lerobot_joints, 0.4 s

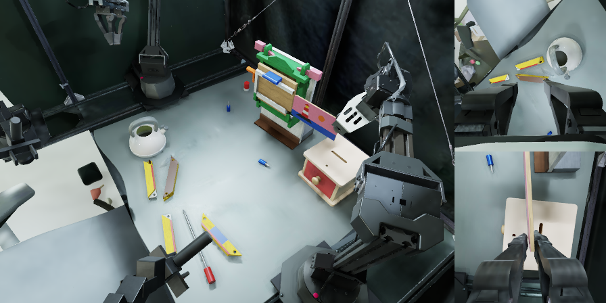R joints -54 -13 16 14 74 117, 239 -219 234, 3 32 -95, 99 13 8, 4. L joints -40 -38 10 -2 89 90, -151 293 366, -34 -35 -88, 58 66 -48, 30. Camera -311 -529 794, 35 55 -76, 84 -55 -1
{"right_j1.pos": -53.9, "right_j2.pos": -13.4, "right_j3.pos": 15.8, "right_j4.pos": 14.2, "right_j5.pos": 74.2, "right_j6.pos": 116.9, "right_grip.pos": 6, "left_j1.pos": -40.1, "left_j2.pos": -38.2, "left_j3.pos": 10.2, "left_j4.pos": -1.9, "left_j5.pos": 88.8, "left_j6.pos": 89.8, "left_grip.pos": 48}

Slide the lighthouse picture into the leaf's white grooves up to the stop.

{"right_j1.pos": -51.8, "right_j2.pos": -12.0, "right_j3.pos": 15.0, "right_j4.pos": 14.5, "right_j5.pos": 73.5, "right_j6.pos": 117.8, "right_grip.pos": 0, "left_j1.pos": -40.1, "left_j2.pos": -38.2, "left_j3.pos": 10.2, "left_j4.pos": -1.9, "left_j5.pos": 88.8, "left_j6.pos": 89.8, "left_grip.pos": 49}
